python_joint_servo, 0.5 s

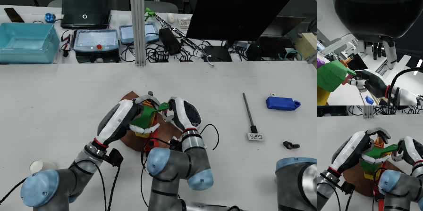R joints 19 -43 90 -253 -30 -37, 564 -120 150, 40 75 -52, 89 -45 4, 21, tips -29 117 187, -30 153 188, -52 159 185, -19 106 114, -62 116 85. L joints -16 -118 -110 -11 48 87, 458 -60 314, -17 -96 21, -91 7 -41, 57, tips -66 -94 181, -64 -170 185, -84 -159 173, -37 -102 119, -79 -117 77. Camera 186 -29 844, 50 -7 -86, -6 -100 5
right.servo_j([0.330, -0.759, 1.577, -4.410, -0.518, -0.648])
right.gripper.move(0.021)
right.move_thumb(-0.029, 0.117, 0.187)
right.move_index(-0.030, 0.153, 0.188)
right.move_middle(-0.052, 0.159, 0.185)
right.move_ring(-0.019, 0.106, 0.114)
right.move_little(-0.062, 0.116, 0.085)
left.servo_j([-0.278, -2.053, -1.925, -0.195, 0.831, 1.523])
left.gripper.move(0.057)
left.move_thumb(-0.066, -0.094, 0.181)
left.move_index(-0.064, -0.170, 0.185)
left.move_middle(-0.084, -0.159, 0.173)
left.move_ring(-0.037, -0.102, 0.119)
left.move_little(-0.079, -0.117, 0.077)

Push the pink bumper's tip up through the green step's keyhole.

right.servo_j([0.321, -0.743, 1.554, -4.443, -0.503, -0.605])
right.gripper.move(0.000)
right.move_thumb(-0.029, 0.116, 0.187)
right.move_index(-0.030, 0.152, 0.188)
right.move_ring(-0.018, 0.106, 0.114)
left.gripper.move(0.060)
left.move_thumb(-0.066, -0.095, 0.181)
left.move_index(-0.064, -0.169, 0.184)
